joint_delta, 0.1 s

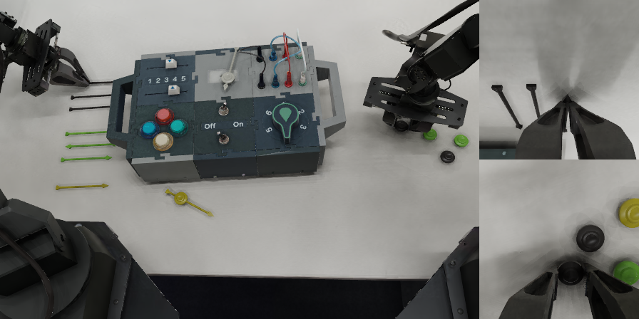R joints 18 22 45 -23 17 60, 296 -211 13, 15 -5 -99, -32 -95 0, 20. L joints 26 42 5 -31 60 -48, 407 393 14, 2 -47 -88, 100 5 0, 2. Camera -105 6 706, 44 9 -90, 3 -100 -8

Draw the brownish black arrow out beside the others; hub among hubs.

R500500500500500500497 L500496501499498502498
